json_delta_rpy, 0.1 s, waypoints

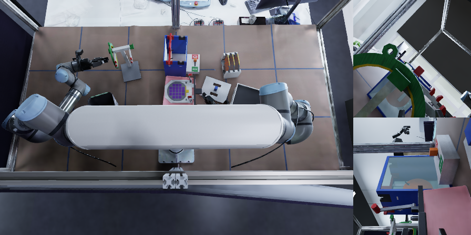R 349 -205 110, 78 63 0, 0 1 -100, 43. L 561 465 265, 23 -97 -3, -69 -19 70, 42. Camera -141 -15 1607, 21 1 -98, -1 -100 -1

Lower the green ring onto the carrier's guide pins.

{"right": {"position": {"x": 0.1, "y": -0.1, "z": 0.0}, "rotation": {"roll": -0.1, "pitch": 0.1, "yaw": 0.0}, "grip": 0.48}, "left": {"position": {"x": 1.1, "y": -1.0, "z": -1.6}, "rotation": {"roll": -0.2, "pitch": 0.0, "yaw": -0.1}, "grip": 0.48}}
